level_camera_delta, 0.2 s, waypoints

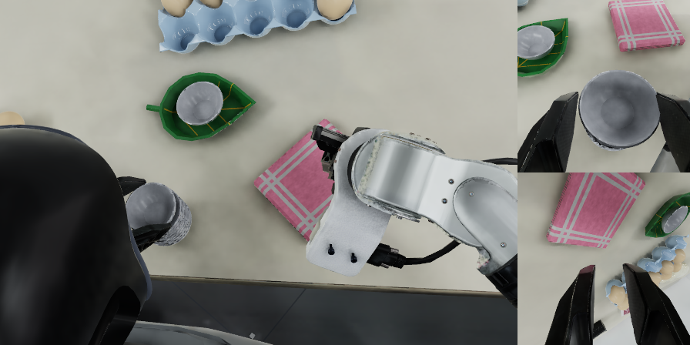R -73 623 276, -36 82 45, -82 -50 26, 20. L -280 656 261, 73 51 45, 53 -1 -85, 56. Camera 727, -22 89 39, 97 24 0

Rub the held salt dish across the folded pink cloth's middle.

R503499495501498501499 L525475506502499499489
